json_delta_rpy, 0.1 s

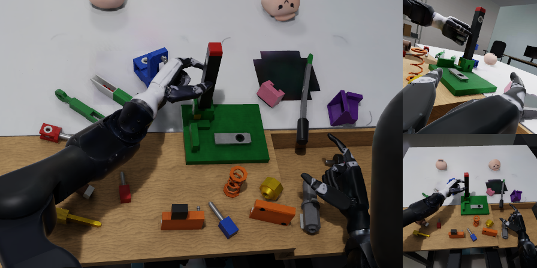R 429 -175 82, 54 82 19, 77 -57 26, 87, tips -2 76 172, -6 180 180, -16 93 120, -33 96 122, -55 97 120. L 580 37 146, 3 -98 -18, 100 3 4, 23, tips 0 112 158, 0 159 168, 8 104 106, 27 105 107, 46 109 110. Camera 3 195 849, 53 -16 -83, -9 -99 13

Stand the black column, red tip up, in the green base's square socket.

{"left": {"position": {"x": 0.2, "y": -0.7, "z": -1.2}, "rotation": {"roll": 0.6, "pitch": 0.5, "yaw": 0.8}, "grip": 0.00}}
